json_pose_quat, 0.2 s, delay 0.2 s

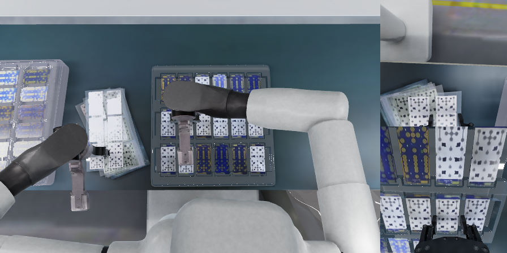R 349 71 32, 1 0 -100, -3 100 0, 46. L 244 340 45, -1 0 -100, -8 100 1, 49. Camera 131 55 1137, 18 0 -98, 0 -100 0
{"right": {"position": [0.349, 0.071, 0.032], "rotation": [0.004, -0.014, 1.000, -0.001], "gripper": 0.046}, "left": {"position": [0.244, 0.340, 0.045], "rotation": [0.003, 0.038, -0.999, -0.003], "gripper": 0.049}}

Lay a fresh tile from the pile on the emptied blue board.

{"right": {"position": [0.349, 0.069, 0.025], "rotation": [0.004, -0.013, 1.000, -0.003], "gripper": 0.048}, "left": {"rotation": [0.002, 0.038, -0.999, -0.002]}}
